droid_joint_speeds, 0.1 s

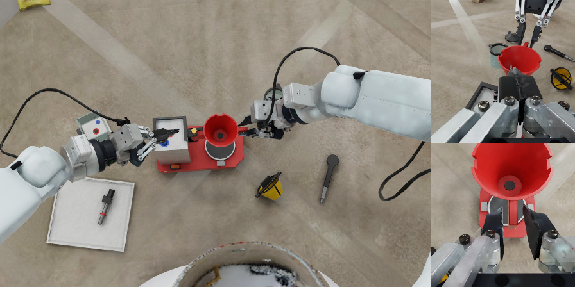R joints 16 55 -100 70 57 12 -28, 460 -76 152, 3 66 -75, 100 -4 0, 20. L joints 12 -39 64 -76 -53 -26 29, 452 70 230, 29 -89 -36, -95 -30 -2, 0. Camera 102 24 1435, 25 -3 -97, -11 -99 0

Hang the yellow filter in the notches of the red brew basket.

[0.01, 0.00, 0.00, 0.01, -0.01, 0.00, 0.00, 0.79, 0.00, 0.00, 0.00, 0.00, 0.00, 0.00, 0.00, 1.00]
